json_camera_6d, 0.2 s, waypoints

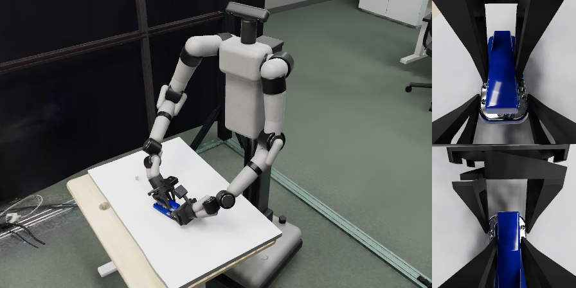R -181 245 1784, 50 86 10, -62 44 -65, 27. L -157 278 1786, -65 18 74, 62 -44 65, 56. Base. Camera 1255, 0 -83 -56
{"right": {"position": [-0.181, 0.245, 1.784], "rotation": [0.604, -0.265, -0.752, -0.619, 0.438, -0.652], "gripper": 0.027}, "left": {"position": [-0.157, 0.278, 1.786], "rotation": [-0.439, -0.882, -0.171, 0.624, -0.437, 0.648], "gripper": 0.056}, "base": [0.000, 0.000, 0.000]}

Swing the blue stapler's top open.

{"right": {"position": [-0.182, 0.245, 1.784], "rotation": [0.604, -0.265, -0.752, -0.620, 0.438, -0.652], "gripper": 0.027}, "left": {"position": [-0.157, 0.278, 1.787], "rotation": [-0.440, -0.882, -0.170, 0.624, -0.436, 0.648], "gripper": 0.016}, "base": [0.000, 0.000, 0.000]}
